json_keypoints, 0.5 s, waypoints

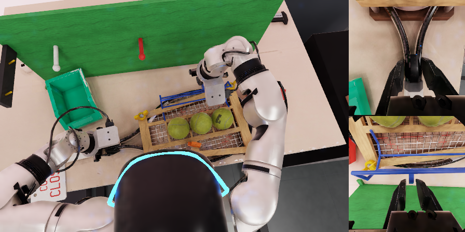R 354 -129 96, 17 3 -99, -10 99 1, 20. L 201 164 22, 6 -49 -87, -99 -13 0, 30. Camera 59 -4 692, 31 -4 -95, -11 -99 0
{"right": {"points": [333.6, -131.8, 214.6, 356.0, -148.6, 96.2, 351.8, -108.7, 96.5]}, "left": {"points": [193.5, 222.8, 126.1, 176.0, 160.3, 22.1, 226.0, 166.8, 22.0]}}

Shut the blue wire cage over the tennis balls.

{"right": {"points": [333.7, -131.2, 210.1, 356.3, -143.0, 91.9, 353.2, -113.5, 92.1]}, "left": {"points": [193.4, 222.7, 126.2, 191.0, 162.3, 22.1, 210.8, 164.9, 22.1]}}
